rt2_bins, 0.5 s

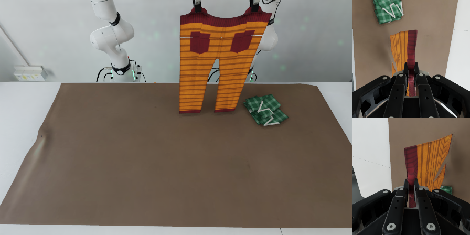R 376 28 558, 49 18 -85, -86 -6 -51, 12. L 365 216 556, 31 17 -94, 94 7 32, 12. Camera 1052 -40 879, -59 0 -81, -1 100 1

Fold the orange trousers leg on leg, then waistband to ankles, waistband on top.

0 128 127 128 128 127 128 255 127 128 128 129 129 128 253
